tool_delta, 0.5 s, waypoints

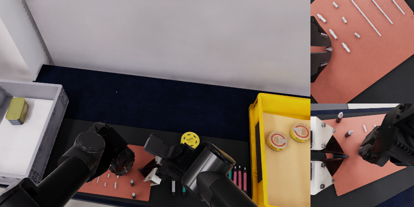R -34 978 348, -47 86 20, 39 0 92, 12. L -108 982 354, 4 100 3, 73 -6 68, 10. Camera 1001, 0 83 55, 100 0 0

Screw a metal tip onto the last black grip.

R500500500500500500488 L500501500501499500494
